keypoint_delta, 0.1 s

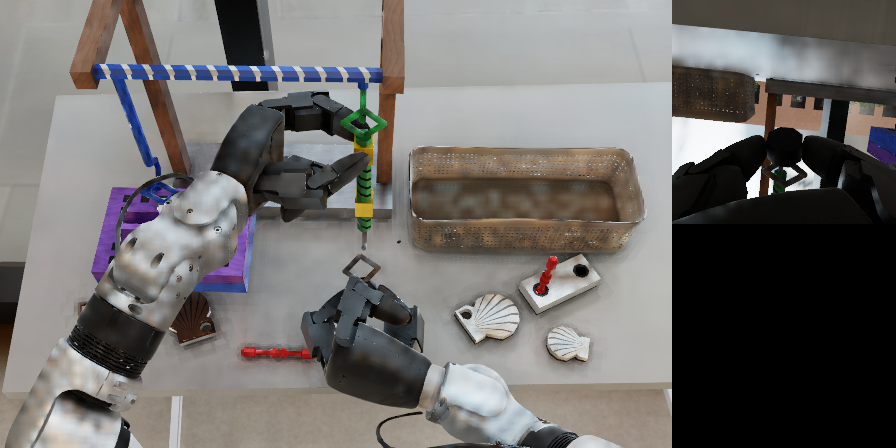R 12 642 346, 4 23 97, -99 10 2, 24, tips -20 84 123, -18 116 116, -53 60 56. L 10 486 395, 100 2 -3, 3 -3 100, 16, tips 1 71 126, 1 94 129, 42 40 58. Camera 702, -2 83 55, 100 2 0

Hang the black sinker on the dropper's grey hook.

R499497500476501501523496500 L500500500500501484501500515t500500500i500500500
